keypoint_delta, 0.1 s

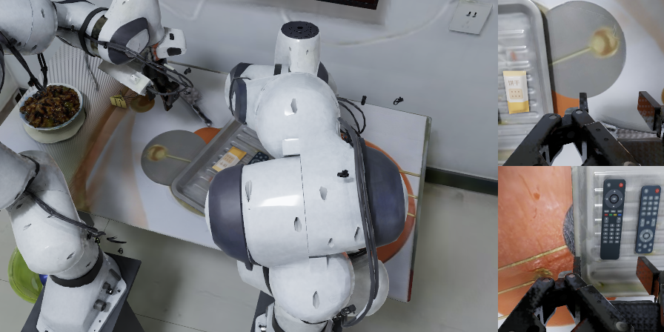R 96 929 711, 1 100 0, -81 1 59, 60. L -227 944 863, 1 100 -1, -80 1 60, 54. Camera 1136, 0 82 57, 100 0 0

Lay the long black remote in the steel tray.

done
